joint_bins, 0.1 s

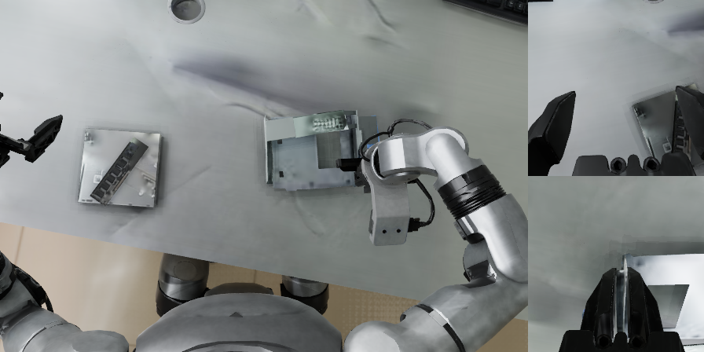R joints -54 -67 60 7 -32 -66 61, 228 -209 52, -4 0 -100, -4 100 0, 8. L joints -20 52 27 -15 5 75 -74, 310 278 157, 73 -32 -60, -36 -93 6, 84. Camera 151 3 718, 12 -8 -99, -1 -100 7

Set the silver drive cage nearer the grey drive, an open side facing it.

125 136 123 136 112 113 118 0 128 128 128 128 128 128 128 255
